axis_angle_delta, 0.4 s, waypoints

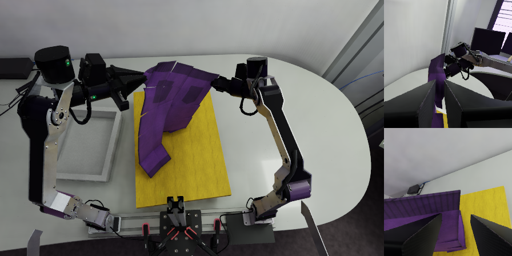R 414 -144 340, 59 57 -57, 17 -78 -61, 38. L 288 76 546, 46 -85 -26, -86 -50 12, 11. Camera -100 -25 1004, 46 -3 -89, -5 -100 1

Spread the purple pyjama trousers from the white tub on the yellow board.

right position: 0.8 0.5 -0.1; rotation: 0.01 -1.00 0.06 0.4; gripper: 2.3
left position: 0.1 0.0 0.0; rotation: 0.59 0.73 0.35 0.3; gripper: 0.0
